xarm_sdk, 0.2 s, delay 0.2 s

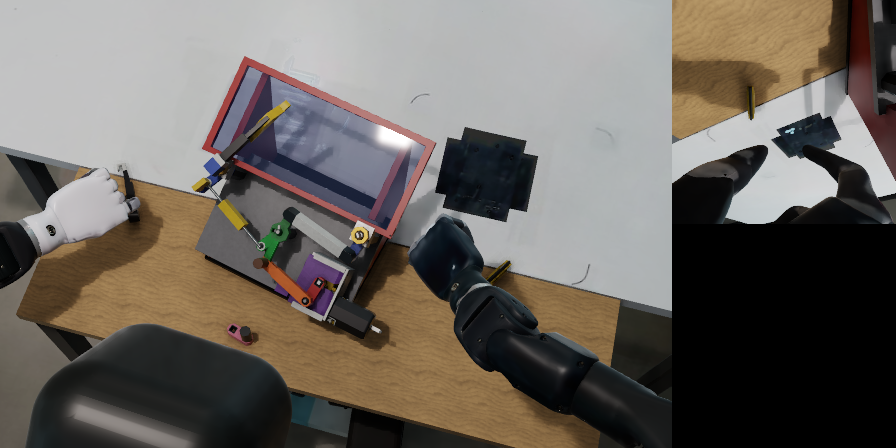R 470 -137 166, 46 -10 -88, 39 92 9, 26, tips 1 90 168, 1 138 181, -12 97 120, -32 101 120, -51 103 119. L 442 344 75, 50 20 -84, 63 -75 20, 31, tips -13 107 156, -14 161 161, 5 116 106, 20 117 104, 41 119 105. Camera -16 -147 1315, 39 13 -91, 31 -95 0
right.set_servo_cartesian([470.0, -136.6, 165.8, 173.9, 27.5, 154.4])
right.set_gripper_position(250)
right.move_thumb(1.5, 90.1, 167.9)
right.move_index(1.1, 137.6, 181.4)
right.move_middle(-12.0, 96.7, 120.1)
right.move_ring(-32.1, 100.7, 119.6)
right.move_little(-50.7, 103.5, 118.7)
left.set_servo_cartesian([441.9, 343.7, 75.2, 166.9, -29.9, 46.5])
left.set_gripper_position(294)
left.move_thumb(-13.3, 107.1, 156.4)
left.move_index(-13.8, 161.3, 161.4)
left.move_middle(4.7, 115.9, 106.3)
left.move_ring(20.1, 116.5, 103.6)
left.move_little(41.1, 119.4, 104.5)

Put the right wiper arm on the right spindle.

right.set_servo_cartesian([482.1, -175.2, 100.3, 176.5, 28.2, 152.3])
right.set_gripper_position(306)
right.move_thumb(1.5, 90.2, 167.9)
left.set_servo_cartesian([465.4, 342.9, 51.8, 175.9, -37.5, 37.0])
left.set_gripper_position(266)
left.move_thumb(-13.2, 107.3, 156.3)
left.move_index(-13.8, 161.6, 161.4)
